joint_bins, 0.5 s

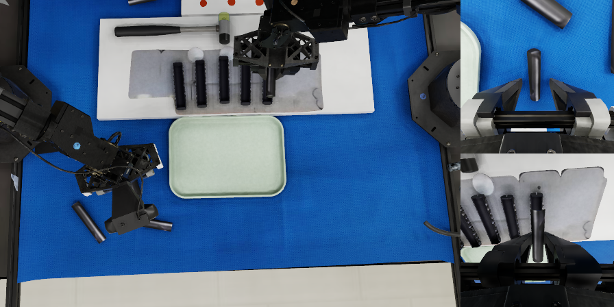R joints -10 13 15 4 61 83, 53 -82 79, -5 0 -100, -8 -100 0, 15. L joints -27 5 42 -1 44 45, -132 211 20, 1 2 -100, -33 94 2, 42. Camera -268 10 925, 19 -1 -98, -4 -100 0

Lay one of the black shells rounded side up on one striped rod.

127 135 134 128 118 126 0 128 132 130 128 122 129 170
